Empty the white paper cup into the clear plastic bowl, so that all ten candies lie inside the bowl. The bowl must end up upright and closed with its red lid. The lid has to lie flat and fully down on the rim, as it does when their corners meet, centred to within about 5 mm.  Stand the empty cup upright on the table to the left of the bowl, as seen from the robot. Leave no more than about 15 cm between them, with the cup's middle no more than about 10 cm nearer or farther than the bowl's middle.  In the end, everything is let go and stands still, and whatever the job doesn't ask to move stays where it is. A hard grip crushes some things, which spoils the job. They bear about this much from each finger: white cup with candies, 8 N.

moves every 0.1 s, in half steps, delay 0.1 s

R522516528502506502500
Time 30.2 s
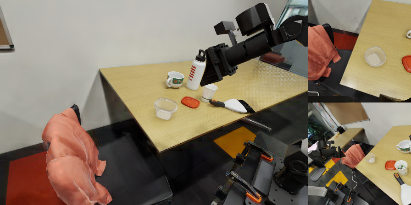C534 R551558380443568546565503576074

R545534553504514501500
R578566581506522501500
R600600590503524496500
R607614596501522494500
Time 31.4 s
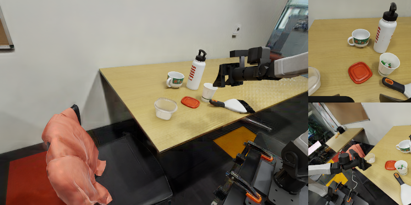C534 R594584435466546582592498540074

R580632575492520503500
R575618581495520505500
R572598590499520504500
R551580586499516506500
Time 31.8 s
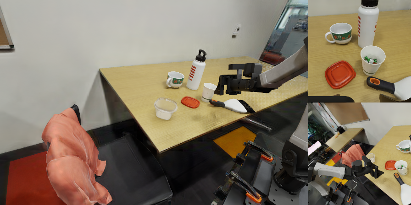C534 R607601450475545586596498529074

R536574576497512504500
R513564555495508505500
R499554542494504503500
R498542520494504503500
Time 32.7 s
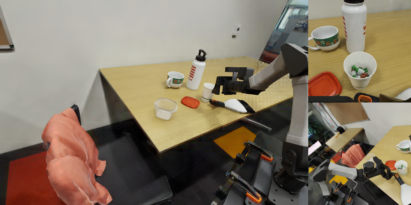C534 R610607464477542588597500525074

R503534494492502499500
R503520496
R502506498
hold
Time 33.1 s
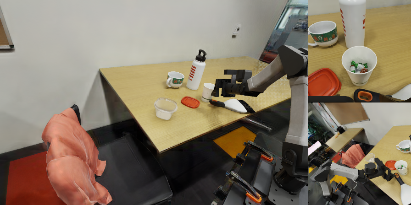C534 R611611463478545587597501524074

hold
hold
hold
hold
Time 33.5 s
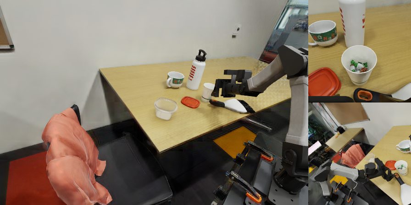C534 R611612463478545586597501524074

R496510517500498502500
R490520533500496504500
R487534542501494506500
R485544540499492506500
R482544536497492506500
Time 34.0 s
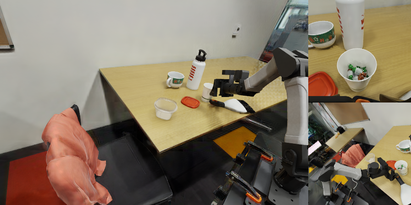C534 R611616470478545587597501524074

R480536537499492508500
R480528533501492508500
R480526531501492506500
R481524525499494504500
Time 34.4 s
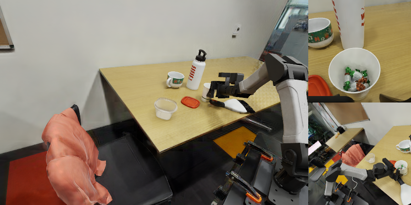C534 R610622477476544587597502526074

R480522521499494504500
R480520517499494504500
R482518516499496504500
R485518510499496504500
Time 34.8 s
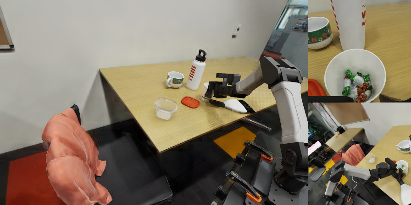C534 R608624481475544586596503526074

R487516506
R488512501
R488508499
R490506497
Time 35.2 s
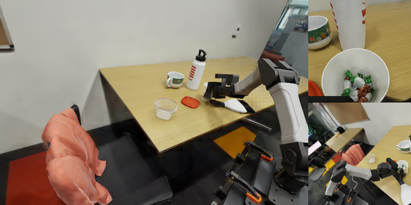C534 R608625482475544586596503526074

R490506497
R490506497
R490506497498496502495
R490504497498496502495
R494502499
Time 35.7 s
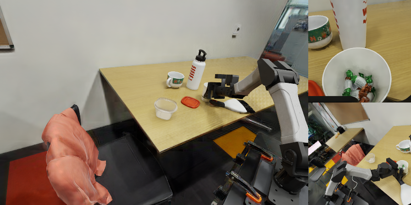C534 R607626481474544586596504527068

hold
hold
hold
hold
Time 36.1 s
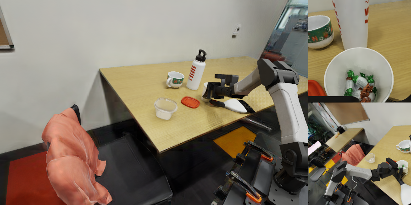C534 R607626481473544585596505528069

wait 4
R500500500500500500495
R500500500500500500495
hold
hold
hold
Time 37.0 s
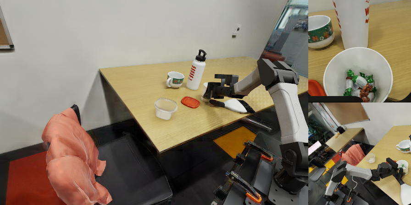C534 R607626481473544585596505528065

R500500500500500500495
R500500500500500500495
hold
R502500500500500500508
hold
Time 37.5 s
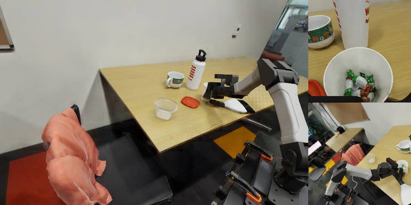C534 R606626481472544585596505528064

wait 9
R492500503500504500500
R487500508500508500500
R479498513500514500500
R472496518500518500500
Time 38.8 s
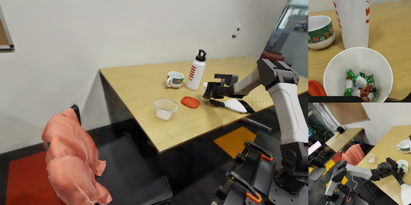C534 R605626482473544586596505527064

R470496520500524502500
R476494521502528502500
R482494520502536502500
R488494520500542500500
